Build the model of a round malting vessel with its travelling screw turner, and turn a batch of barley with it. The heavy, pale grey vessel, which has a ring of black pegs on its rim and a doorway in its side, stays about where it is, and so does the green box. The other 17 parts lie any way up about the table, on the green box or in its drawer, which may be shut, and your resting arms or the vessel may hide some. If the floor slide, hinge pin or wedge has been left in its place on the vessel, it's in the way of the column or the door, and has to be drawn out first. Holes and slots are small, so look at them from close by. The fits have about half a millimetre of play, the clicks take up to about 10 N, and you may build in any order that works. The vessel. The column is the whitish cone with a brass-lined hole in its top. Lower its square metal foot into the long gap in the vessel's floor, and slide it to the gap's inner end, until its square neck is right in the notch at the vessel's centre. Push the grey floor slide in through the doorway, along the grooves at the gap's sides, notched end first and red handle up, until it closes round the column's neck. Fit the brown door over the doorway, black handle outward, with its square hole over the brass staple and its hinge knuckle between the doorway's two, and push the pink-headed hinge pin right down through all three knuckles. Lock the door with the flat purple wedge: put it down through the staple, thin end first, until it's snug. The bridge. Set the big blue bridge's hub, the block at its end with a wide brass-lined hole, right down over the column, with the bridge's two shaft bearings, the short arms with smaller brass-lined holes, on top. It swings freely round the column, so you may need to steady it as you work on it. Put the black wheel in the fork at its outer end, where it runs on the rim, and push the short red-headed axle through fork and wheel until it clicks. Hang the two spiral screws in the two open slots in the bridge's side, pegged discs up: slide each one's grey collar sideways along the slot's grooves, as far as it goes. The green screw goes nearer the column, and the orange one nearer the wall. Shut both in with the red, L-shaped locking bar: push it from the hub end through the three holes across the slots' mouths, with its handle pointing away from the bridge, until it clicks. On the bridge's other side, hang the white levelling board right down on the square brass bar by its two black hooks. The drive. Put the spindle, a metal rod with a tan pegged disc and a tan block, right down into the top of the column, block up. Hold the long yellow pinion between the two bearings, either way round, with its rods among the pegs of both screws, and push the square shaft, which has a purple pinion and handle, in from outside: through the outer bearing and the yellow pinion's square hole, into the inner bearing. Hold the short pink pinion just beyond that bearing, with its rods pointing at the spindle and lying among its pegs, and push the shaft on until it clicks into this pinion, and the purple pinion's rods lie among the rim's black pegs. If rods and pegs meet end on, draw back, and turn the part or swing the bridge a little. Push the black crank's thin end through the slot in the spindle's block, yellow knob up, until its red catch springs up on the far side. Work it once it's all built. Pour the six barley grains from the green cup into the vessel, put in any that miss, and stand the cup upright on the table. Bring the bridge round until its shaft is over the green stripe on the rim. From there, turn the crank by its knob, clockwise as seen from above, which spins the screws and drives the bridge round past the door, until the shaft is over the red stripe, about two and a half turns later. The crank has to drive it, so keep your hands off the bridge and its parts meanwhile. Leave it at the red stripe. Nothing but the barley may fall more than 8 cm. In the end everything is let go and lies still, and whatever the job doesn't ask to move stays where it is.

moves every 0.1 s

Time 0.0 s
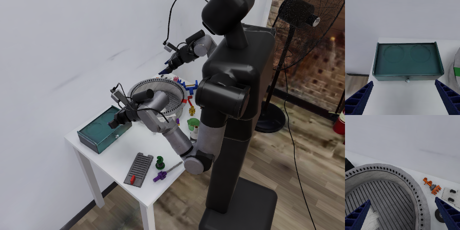C544 R483706558423559526532500595104e582701519 L433707463435558549559499580103e521702402

R510495498498501496500 L512491498498499495500
R521490496496501492500 L523481496495498491500
R523483498496501491500e490491536 L524472497495497492500e458489501
R514489500497501495500e499490535 L514482499497498495500e467489490
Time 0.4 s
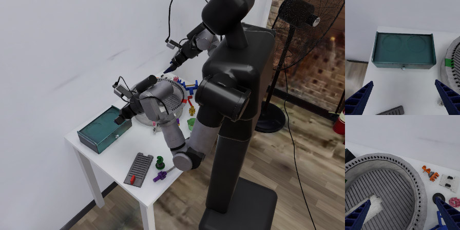C544 R491703556431568523533503594104e579698529 L441700461441568543556496583103e508697402

R515488500498501494500 L518486498496500495500
R523488495496501490500 L528486496494498490500
R523484498497501491500 L528484493492499491500e419412440
R527487499497501489500e519439573 L530485490491498489500e433408464
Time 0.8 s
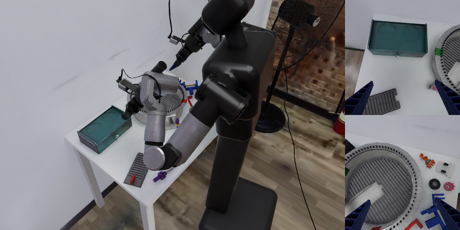C544 R500699554441578518536506593104e583684553 L452695460451579537553493585103e484676385

R527485497496501489500e511439556 L532484490491497488500e450418488
R523486499497501491500 L525485494493498491500
R524486498496501491500 L525488496493498491500
R525485498496502490500e506455524 L527490495494497490500e483458509
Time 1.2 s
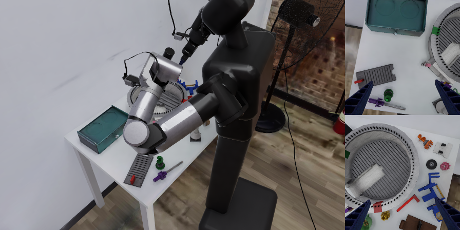C544 R511693552454588513538507592104e586666568 L465690457464590526548494587103e470652384

R521486500497502491500e505459519 L522490495495498492500e488465507
R511492500498501495500 L512495498497499495500
R509493500498501497500 L510498499497499496500
R512493499498501496500e508475507 L514500497497498495500e496483504
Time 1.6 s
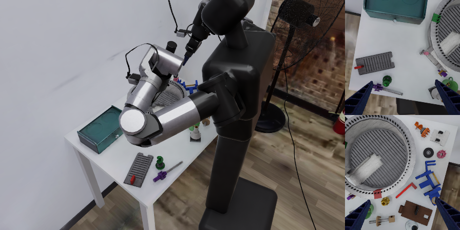C544 R517690551461591510540507591104e588656572 L470689456470593521546495589103e467645387

R511493500498501496500e510469508 L513500498497499495500e497478500
R509495500499501496500 L509500498497499496500
R507496499499501497500 L507500499498499497500
R506497499499500497500e508478503 L507500499499499497500e500485498
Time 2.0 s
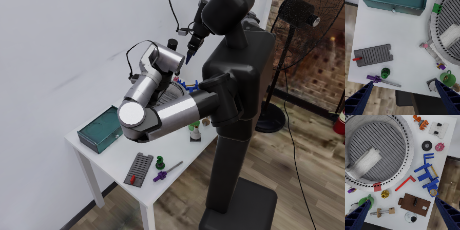C544 R521688550466594508541507591104e591647575 L476689455477596517545495589103e466639388

R505497500e511472503 L506500499e501480496
R505498501499501498500 L504499498498499498500
R506498499498501497500 L506500498498499498500
R505497500e508477501 L505500499499499498500e501485499
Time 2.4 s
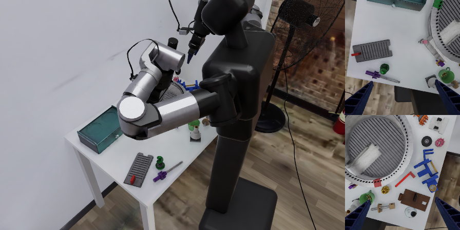C544 R523686550469595506542508590104e593640575 L478688455479597515543495590103e466634387

R503498501e508479500 L504501499e501486497
R503501501
hold
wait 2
R501509487500498497492 L491495504
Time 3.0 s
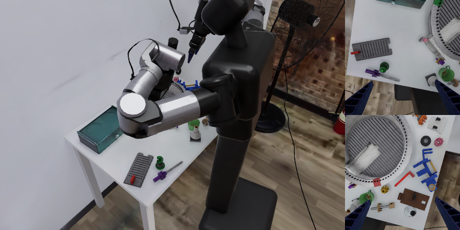C544 R524687549470595507543507590102e594635576 L478688455480597515544495590103e466630387

R501517474500496495492 L482490509
R501519470500495495500e474499503 L478488511
R501519470499495495491e473500501 L478488511e500482504
R502520472500495495491 L478488510e501479504
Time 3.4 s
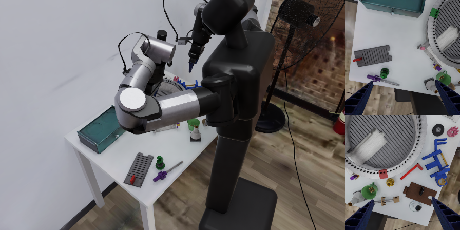C544 R524695537477597504538505592091e584636576 L469684460480597515544495590103e466627389

R502520470500495495495 L477487509
R502519470500495495491e465510496 L488493506
R501519470500495495492e466505494 L497498502
R501520471500495495500 Le503487498
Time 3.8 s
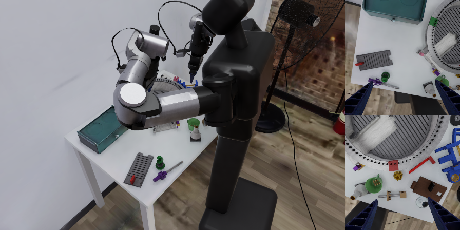C544 R524703525484599502532503595081e569642575 L465681462480597515543495590103e466624390

R502520470499495494491 Le503485497
R502520471499496494491e466508488 L499499498
R501519471500496495495e467502487
R501519472501495495491
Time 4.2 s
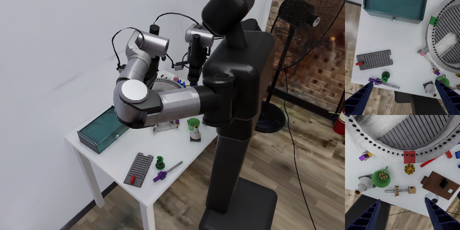C544 R525710514491600501528502596072e557646570 L465681461480597515543495590103e467622389

R501520471500495495491
R501520472500496495495 Le503489498
R502520471500496495491e471500481 Le503488498
R502520471500496495492e471496480
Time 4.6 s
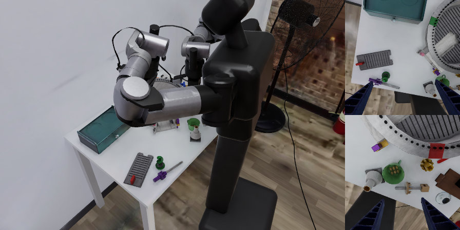C544 R526719500499600499521501598058e543652561 L465681461480597515543495590103e467619389

R501519473500495495500
R501520472500496495491
R501520471500496495491
R501518474500496495495e480502476
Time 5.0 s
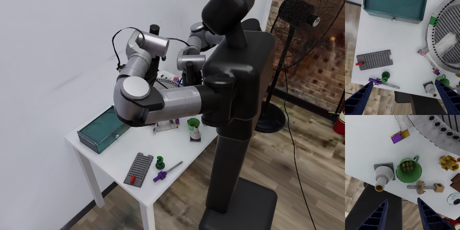C544 R526726489505600499515500599048e534656552 L465681461480597515543495590103e467619389

R499512484500498497500e485494485
R499510488500498498491 Le502492499
R501510486500498498491 Le502491499
R501509486500498498500
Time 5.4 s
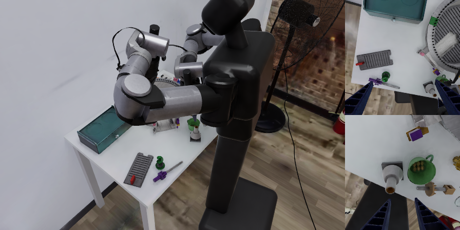C544 R526731482510600499511500599039e529656545 L465681461480597515543495590103e468617388

R500508489
R500507491500499498500e494498491
R500506493e494496493
R499504495
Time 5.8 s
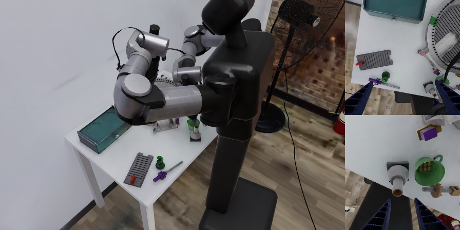C544 R526734478512599499510500599039e527656541 L465681461480597515543495590103e468617388

R500503495500499499500
R500503495
R500504495
R500504495500499499500
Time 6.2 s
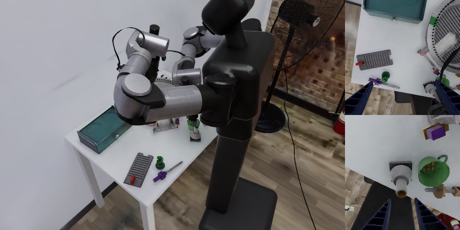C544 R526735476513599499509500600039e526657539 L465681461480597515543495590103e468616388

R500502497
Le501495500
Le501495500
hold
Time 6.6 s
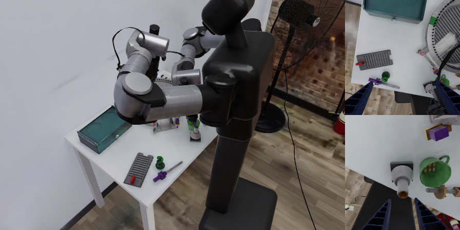C544 R526735476513599499508500600039e526657538 L465681461480597515543495590103e468615388

hold
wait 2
R502509500
R504515500500500501500
R504514500
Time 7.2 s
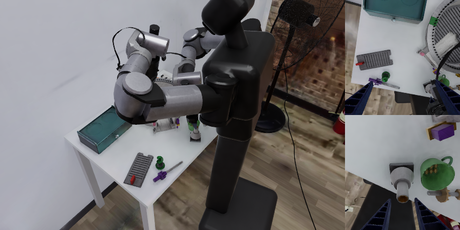C544 R527739476513599499509500600039e526659538 L465681461480597515543495590103e469615388

R503511499
R502510499
R502509500
R501507500
